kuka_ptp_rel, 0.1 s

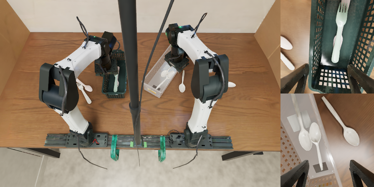R joints 15 107 91 -72 7 63, 351 -190 137, 7 -12 -99, -77 -64 2, 59. L joints -19 96 77 -64 -4 -25, 315 161 129, 13 3 -99, 13 -99 -1, 59. Camera -182 -16 838, 48 1 -88, 1 -100 -1

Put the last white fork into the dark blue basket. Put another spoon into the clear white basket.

R: PTP_REL {A1 -1.41, A2 -0.16, A3 -0.24, A4 0.02, A5 0.12, A6 0.10}
R: GRIP(60.0)
L: PTP_REL {A1 1.01, A2 -0.79, A3 -0.80, A4 -0.06, A5 0.21, A6 0.16}
L: GRIP(60.3)
